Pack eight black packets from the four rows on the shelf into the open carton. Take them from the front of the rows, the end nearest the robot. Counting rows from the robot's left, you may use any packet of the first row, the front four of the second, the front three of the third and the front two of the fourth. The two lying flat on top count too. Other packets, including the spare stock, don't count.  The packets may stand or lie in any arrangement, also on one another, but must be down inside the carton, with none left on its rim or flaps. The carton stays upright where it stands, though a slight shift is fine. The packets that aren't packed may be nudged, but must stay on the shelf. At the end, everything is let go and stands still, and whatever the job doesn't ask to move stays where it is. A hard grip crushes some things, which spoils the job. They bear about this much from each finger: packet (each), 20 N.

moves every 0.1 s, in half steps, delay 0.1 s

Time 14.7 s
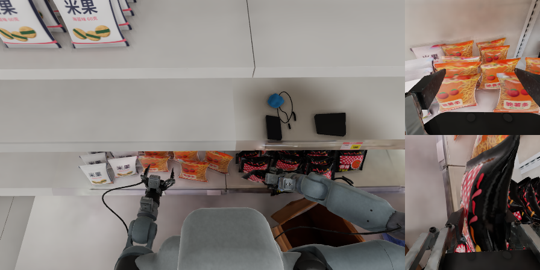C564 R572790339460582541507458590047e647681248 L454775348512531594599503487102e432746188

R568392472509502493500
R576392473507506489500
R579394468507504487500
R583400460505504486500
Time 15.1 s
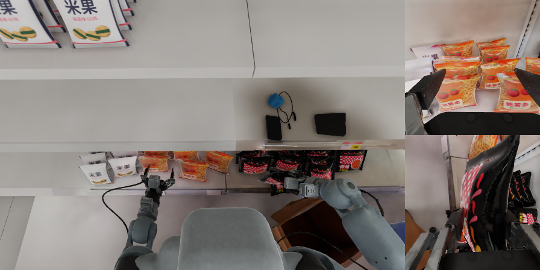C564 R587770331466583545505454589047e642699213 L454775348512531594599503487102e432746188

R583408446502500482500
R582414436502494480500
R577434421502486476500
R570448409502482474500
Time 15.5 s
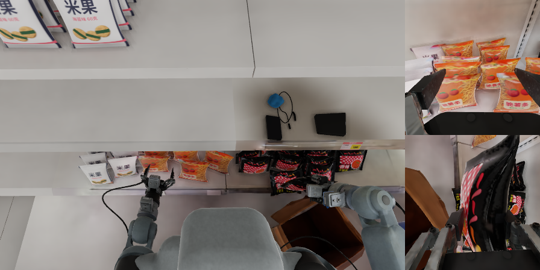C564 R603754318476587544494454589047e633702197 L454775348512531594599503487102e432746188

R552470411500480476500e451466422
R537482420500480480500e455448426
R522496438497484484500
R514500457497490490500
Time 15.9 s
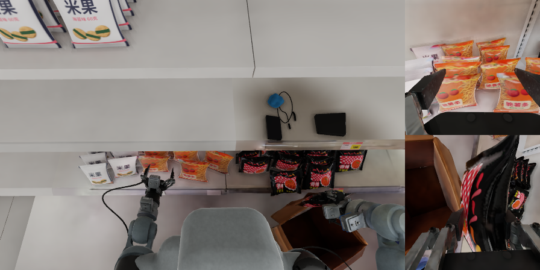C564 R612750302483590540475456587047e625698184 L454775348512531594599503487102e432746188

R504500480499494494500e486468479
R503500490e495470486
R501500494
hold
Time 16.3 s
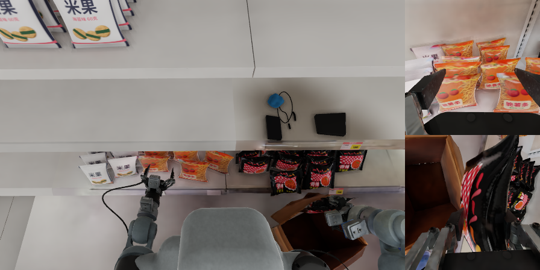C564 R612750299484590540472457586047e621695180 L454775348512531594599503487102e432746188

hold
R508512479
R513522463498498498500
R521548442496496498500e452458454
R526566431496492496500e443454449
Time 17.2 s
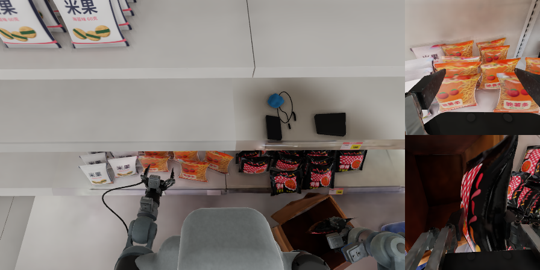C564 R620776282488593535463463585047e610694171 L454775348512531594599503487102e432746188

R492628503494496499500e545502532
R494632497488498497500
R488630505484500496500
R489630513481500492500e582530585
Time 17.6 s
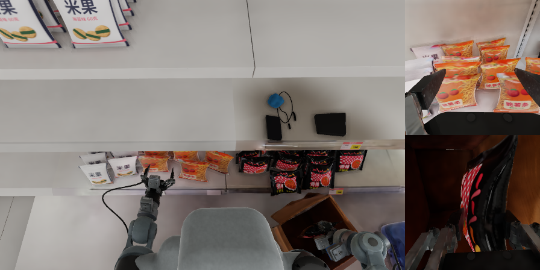C564 R619802283491596528461471587047e618699179 L454775348512531594599503487102e432746188

R489630515481500490500e588526600
R491632509479500490500
R492628505483500494500
R496622504489498495500
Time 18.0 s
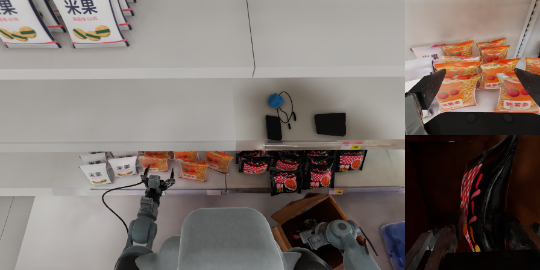C564 R617828286497599516459484590046e631707196 L454775348512531594599503487102e432746188

R500602502494500497500e518544559
R501582506e508538545
R505558506
R502544504
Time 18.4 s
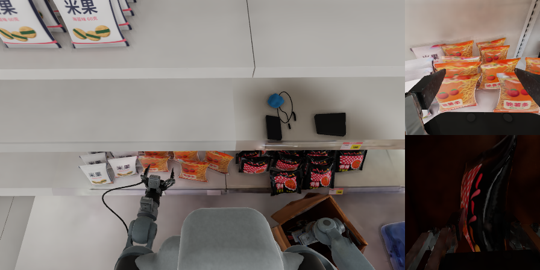C564 R617845287499599514459487590046e634715206 L454775348512531594599503487102e432746188

R500526498498500500519
R497516494498500502519
R502506500500500500515
hold
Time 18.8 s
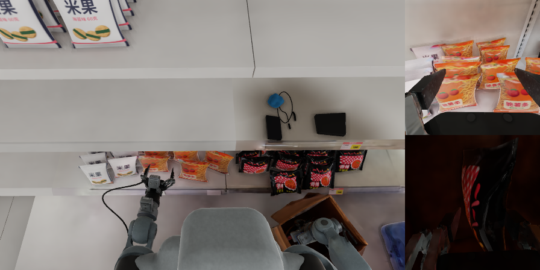C564 R617848287498599513458487590064e633718207 L454775348512531594599503487102e432746188

hold
hold
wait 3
R500476498
R501454494
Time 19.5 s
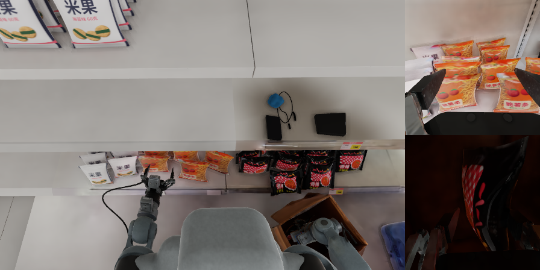C564 R617847287499599513459488590065e634716206 L454775348512531594599503487102e432746188

R501416494
R499394492502500502500
R498372498504502504500
R498364496507504505500e493414446
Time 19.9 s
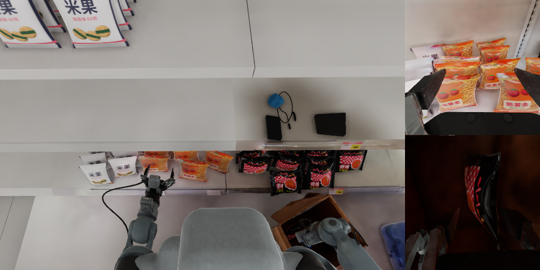C564 R618828285497599514461487591065e634704200 L454775348512531594599503487102e432746188

R498360502511506505500e476426436
R498360498508506503500
R498358500508506503500
R499356506511506505500
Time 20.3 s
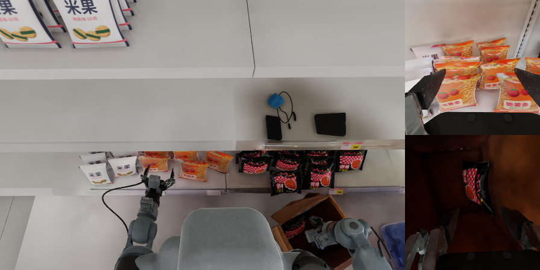C564 R618800284494598519467480592065e628693188 L454775348512531594599503487102e432746188

R501358510511508505500
R503360514508508503500e469464465
R503382552508512503500e519468514
R504406586506516503500
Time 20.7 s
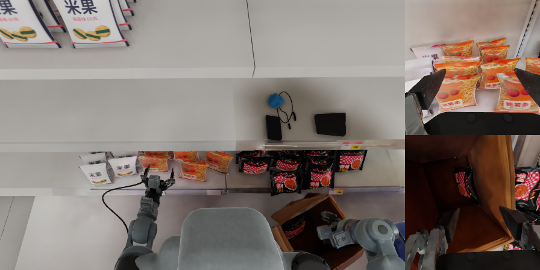C564 R617774288491596525476474593065e625689184 L454775348512531594599503487102e432746188

R499450617503516506506
R500484635501516506506
R491516635499516508507e586476649
R488532632499516508500e568472648
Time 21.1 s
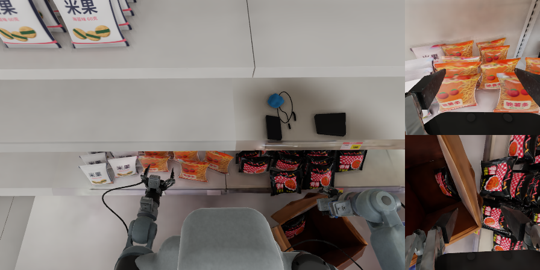C564 R616768314490595528490471595071e639686205 L454775348512531594599503487102e432746188

R478558612497510506500
R472574605496506504500
R461594582496500504500
R458604568496498504500
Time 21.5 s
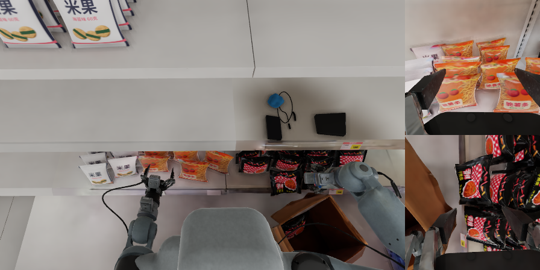C564 R609781337487595528495471596073e648682234 L454775348512531594599503487102e432746188

R462600544494498503500
R467586533496496500500
R478564518
R483546512496496500500
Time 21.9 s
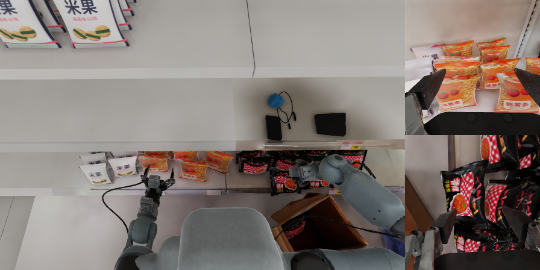C564 R602798345485595526493473596073e649681253 L454775348512531594599503487102e432746188

R492524505
R494508503
hold
R496502498
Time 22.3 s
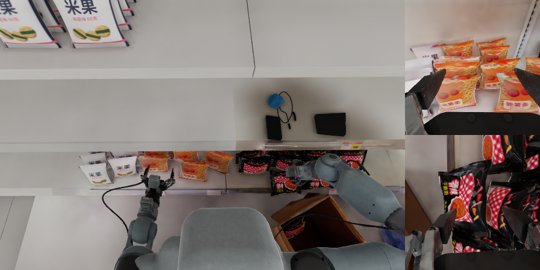C564 R602801346485596525492474596073e648682258 L454775348512531594599503487102e432746188

R496502498
R496502498
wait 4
R500520496494500501500
R501540494488500499500
R505554489484498498500
R507558487484498498500
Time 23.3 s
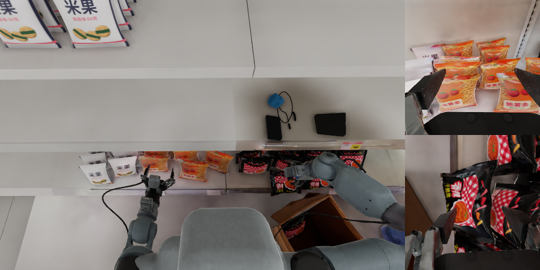C564 R601807345484597518492480598073e647682264 L454775348512531594599503487102e432746188

R507554487484500498500
R507550487484502498500e479494560
R507546489486500497500e478492562
R513542493486500495500
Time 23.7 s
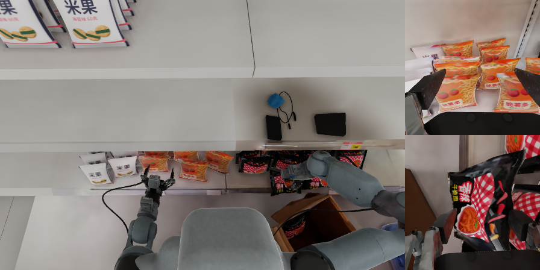C564 R601818341485599507491492599073e643684275 L454775348512531594599503487102e432746188

R511536493488500497494
R507536491488500497494
R507522493492500499487e485498530
R504508498498500498487e491492515
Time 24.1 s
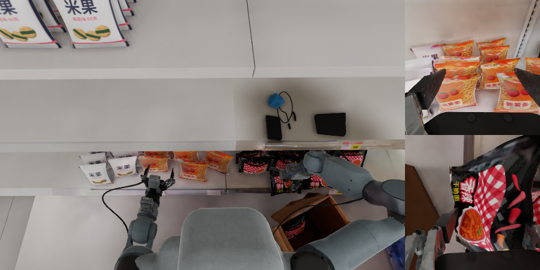C564 R601824340486599499491500600067e640684283 L454775348512531594599503487102e432746188

R506502499500500498487
R504500502500500500487
R504500502500500500487
R504500504502500498487
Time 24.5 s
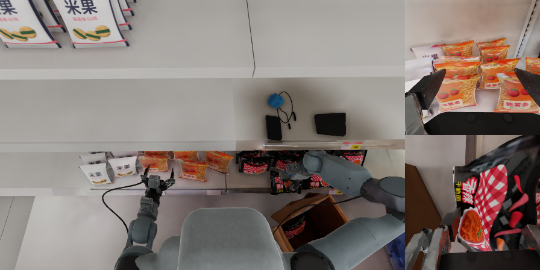C564 R601824340486599498491501600057e639684284 L454775348512531594599503487102e432746188

R504500504502502498487
R502500504502500500487
R503500506502500500494
R505500506502500500494
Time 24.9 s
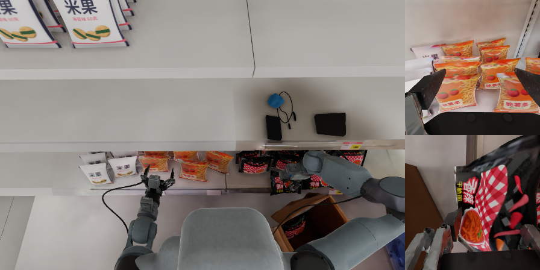C564 R601824339486599498491501600055e639684284 L454775348512531594599503487102e432746188

R505500506502500500494
R505500506502500500504
R505500506
R505494506
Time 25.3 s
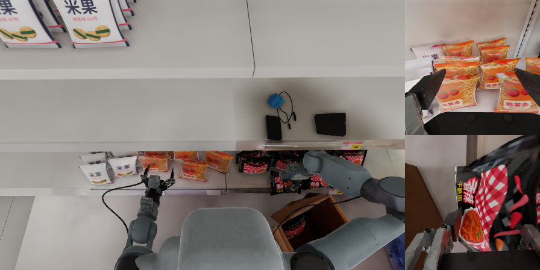C564 R601824339486599498491501600055e639683284 L454775348512531594599503487102e432746188

R504490504
R504484504
R504482502
R502482500500500498504e500482498
R500482498500500498504e500480500
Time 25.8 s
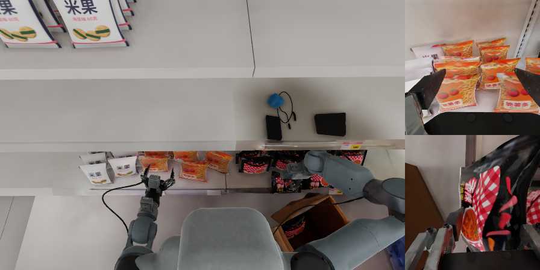C564 R602821339487599499491500600050e640682283 L454775348512531594599503487102e432746188

R498482500
R498482500502500502504
R500466498504502502500
R502452498506500503504
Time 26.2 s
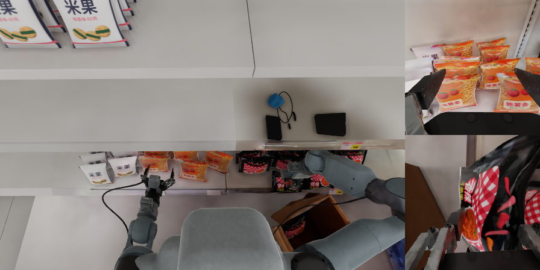C564 R602817339487599500492499600047e642679278 L454775348512531594599503487102e432746188

R497440508521500508500
R495434513531500513500
R493428511538502517504
R489424515540502518500
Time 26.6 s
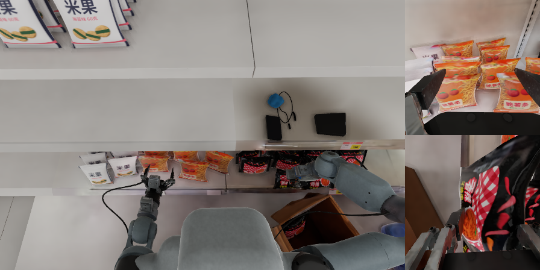C564 R603805341480596519493479598046e647679260 L454775348512531594599503487102e432746188

R495408514542502516500
R501394514541504512500
R511380507533508505500
R516372499522510498500
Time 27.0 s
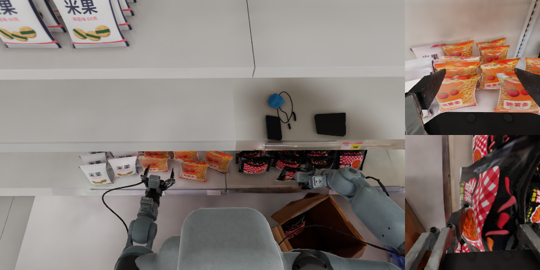C564 R605786342474586543499455589046e648685232 L454775348512531594599503487102e432746188

R525366492513512493500
R531370485507514487500
R533378465505510486500
R529384445503502486500
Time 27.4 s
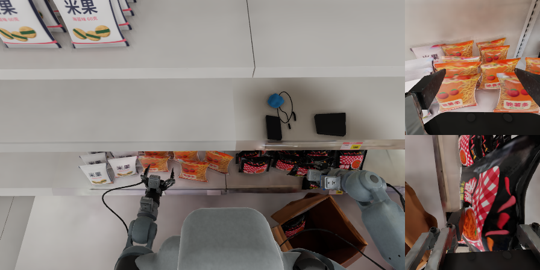C564 R612762337484586548502452587046e643692212 L454775348512531594599503487102e432746188

R526414415501494486500
R519436400501486486500
R511470382497480488500
R505488381495476490500e430484396
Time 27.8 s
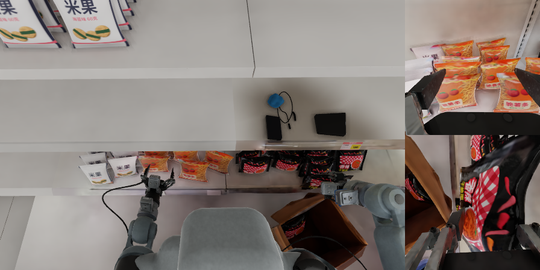C564 R616749317488588545490453588046e633696195 L454775348512531594599503487102e432746188

R502500395495480494500e433460408
R504504411495484494500
R502504436496488496500
R500502454498492496500e466456463
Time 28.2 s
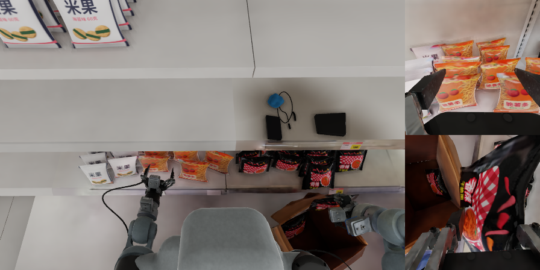C564 R616750299485590541477457587046e622692180 L454775348512531594599503487102e432746188

R500500478e482456478
R501502488
hold
hold
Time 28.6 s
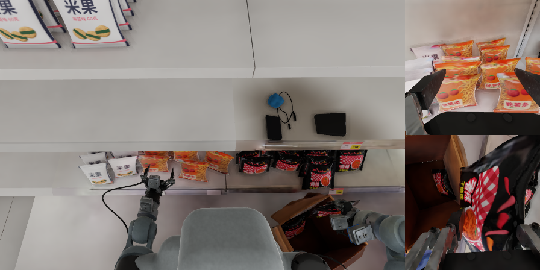C564 R616750296485590540475457587046e617687176 L454775348512531594599503487102e432746188

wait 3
R504512484498498500500
R509524465498494498500
R513552443496492496500e456480464
R514572432494490497500e450482462
R508600437490490497500
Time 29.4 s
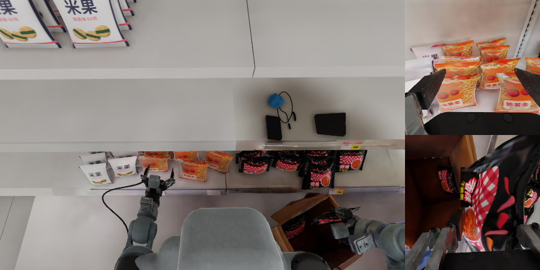C564 R619759286486592537467460586046e612688172 L454775348512531594599503487102e432746188

R508616455492492497500
R498626476492494497500
R495628488490496497500e537512527
R492630499486498495500e569496550
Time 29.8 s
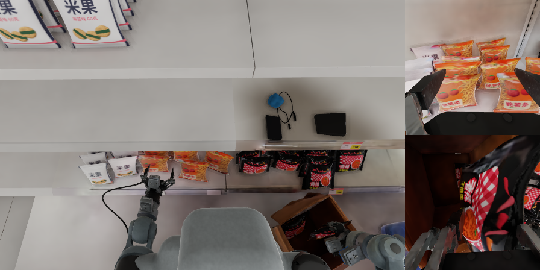C564 R621783281489594531462467586046e613692173 L454775348512531594599503487102e432746188

R497632488477498492500
R495632490473498488500
R497632494471498487500
R496632496471498487500
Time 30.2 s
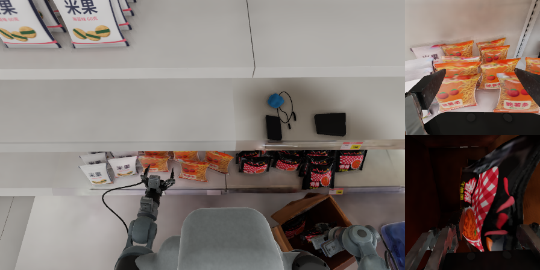C564 R621810279497599514459486590046e628695190 L454775348512531594599503487102e432746188

R500632496470500485500e595518662
R500626496475500488500e580516669
R504622498479498490500
R507602493485500493500
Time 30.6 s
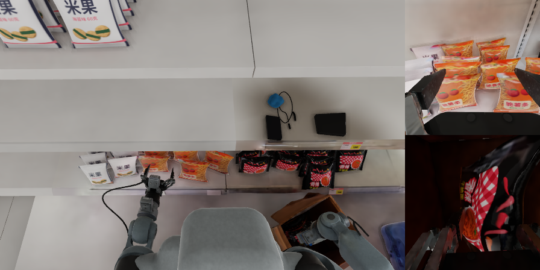C564 R619835279505600497459505591046e642702214 L454775348512531594599503487102e432746188

R508580499493500495500
R508558497
R506542495
R506524499500500500519
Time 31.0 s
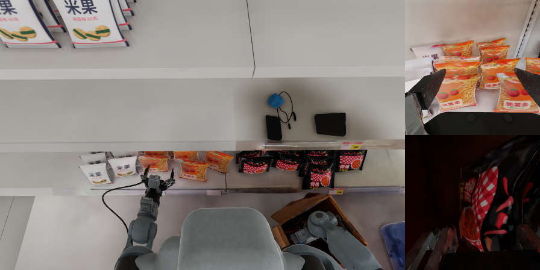C564 R620848279508600494459508591045e640713220 L454775348512531594599503487102e432746188

R502512500500500500519
R502504500500500500515
R502502500498500500505
hold
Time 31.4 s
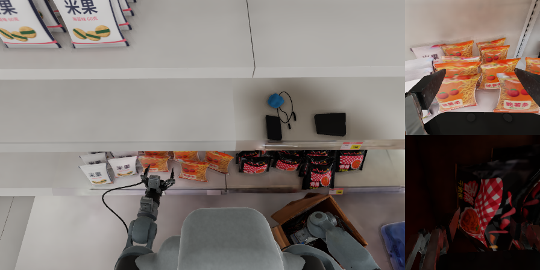C564 R620849279507600494458508591064e640714220 L454775348512531594599503487102e432746188

hold
R502502496
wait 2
R498478500
R498456502
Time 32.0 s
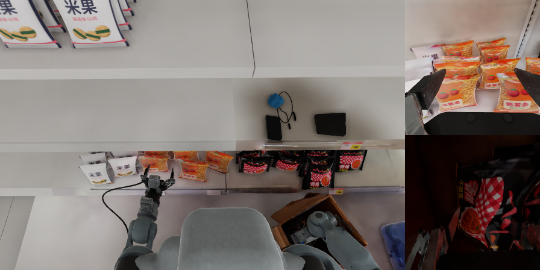C564 R620848278507600493459509591064e641711220 L454775348512531594599503487102e432746188

R499418510504500500500
R495396509
R493390509508500503500
R491424507509500505500e508426481
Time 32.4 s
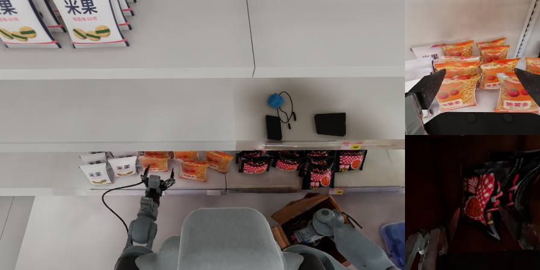C564 R620830280506600497461505592064e644699218 L454775348512531594599503487102e432746188

R496412502511502505500
R497384506515504507500
R499364508519506508500
R497360512521506508500
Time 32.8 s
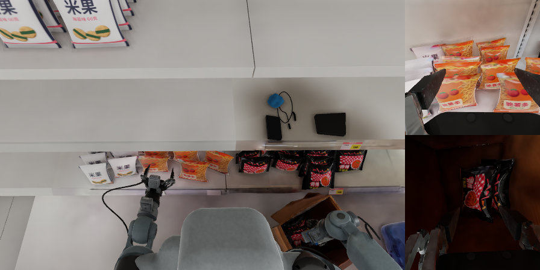C564 R619809280500600505464496593064e637690201 L454775348512531594599503487102e432746188

R499360512521508508500e428474396
R499362514521508508500e432470414
R501362512521506506500
R488378539521510508500
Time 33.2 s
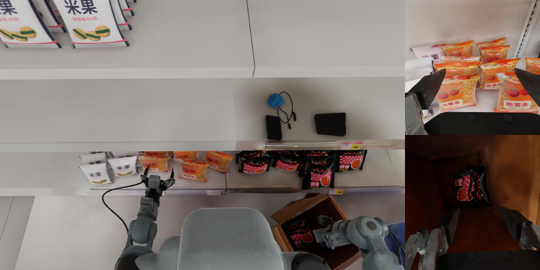C564 R618782282493598519471480593064e626688184 L454775348512531594599503487102e432746188

R474392565519514510500
R457434596515516511510e547488548
R446472615513516509510e578484585
R432502615507512511513
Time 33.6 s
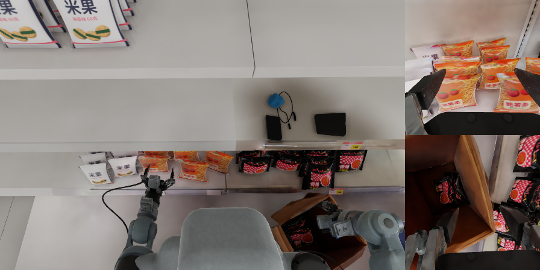C564 R610767299489594531485468593072e629687188 L454775348512531594599503487102e432746188

R430514611507512511508
R432526611507510509509
R429536605505508510505
R429548599503504508505
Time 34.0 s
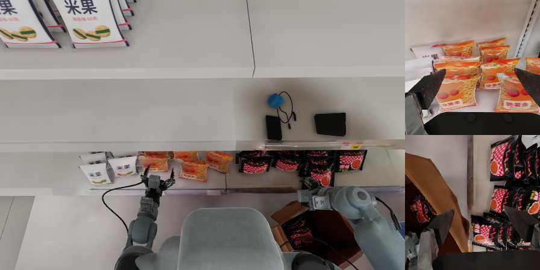C564 R596772322484592537496462592083e643685214 L454775348512531594599503487102e432746188

R429556595503502506500
R430566589502500504500
R431572583502498502500
R435578576502496500500
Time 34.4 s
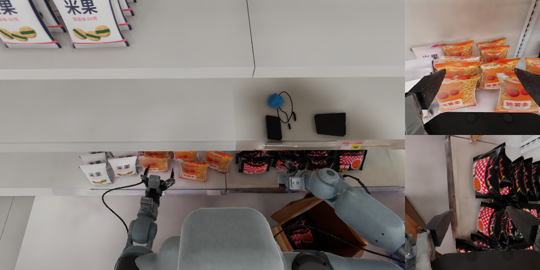C564 R580783342480589540499459591085e648682247 L454775348512531594599503487102e432746188

R435580574502496500500
R446572563
R453562557500498500500
R468542545
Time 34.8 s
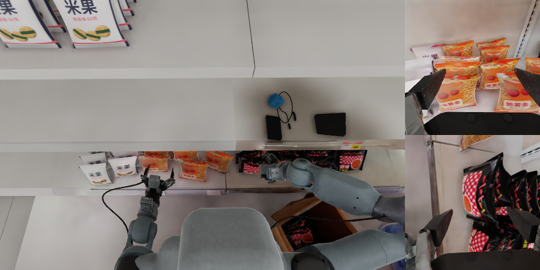C564 R568797355479589540498458591085e644681273 L454775348512531594599503487102e432746188

R475530532502498500500
R488514517
R492504505e493490515
Re497488508
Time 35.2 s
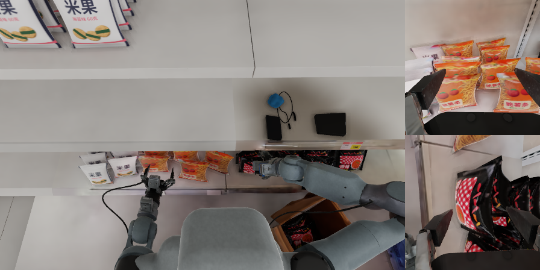C564 R565801359478589541497458591085e641682281 L454775348512531594599503487102e432746188

hold
hold
hold
hold
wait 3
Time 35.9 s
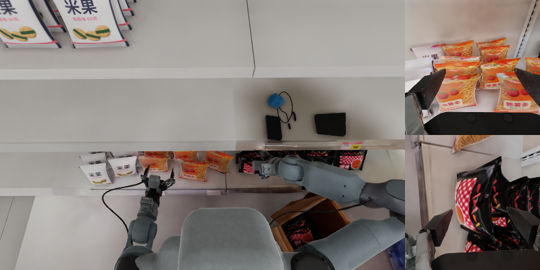C564 R565801359478589541497457590085e640682283 L454775348512531594599503487102e432746188

hold
R501518506498500500500
R501536512
R505552514494500501500
R507558513494500501500e472504547
R507550511e474500543
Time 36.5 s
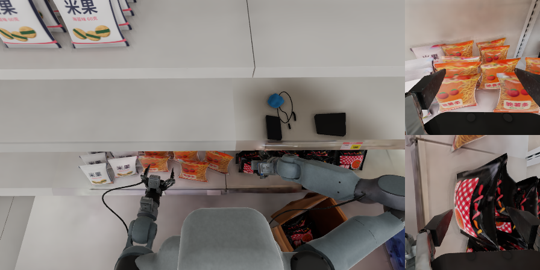C564 R563809362477589538497460592085e637683288 L454775348512531594599503487102e432746188

R511540505
R509520489498500498500
R505506471
R503498466496500498500
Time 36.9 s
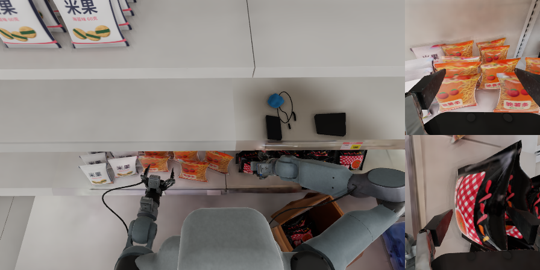C564 R565814361478590538496460592085e635683292 L454775348512531594599503487102e432746188

R503496464e504480496
R501510472496500500500e495484507
R502522480494500501500
R501532490492500499500
